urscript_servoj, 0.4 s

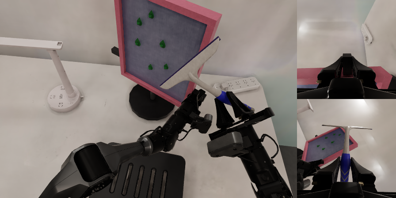R joints 0 58 -36 -31 -38 -31, 327 -178 395, 88 42 22, 3 -52 86, 28. L joints -51 135 -94 -30 -40 112, 487 -173 200, 84 -54 -4, -3 2 -100, 22. Camera 9 -3 805, 58 3 -81, 11 -99 4
servoj([-0.0078, 1.0189, -0.6207, -0.5446, -0.6680, -0.5327]) # right
rq_move(182) # right
servoj([-0.8939, 2.3568, -1.6478, -0.5161, -0.6999, 1.9532]) # left
rq_move(198) # left

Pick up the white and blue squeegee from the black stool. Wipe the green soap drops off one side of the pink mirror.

servoj([-0.0064, 1.0189, -0.6206, -0.5434, -0.6687, -0.5267]) # right
rq_move(255) # right
servoj([-0.8840, 2.3745, -1.6972, -0.5464, -0.6472, 1.9777]) # left
rq_move(97) # left
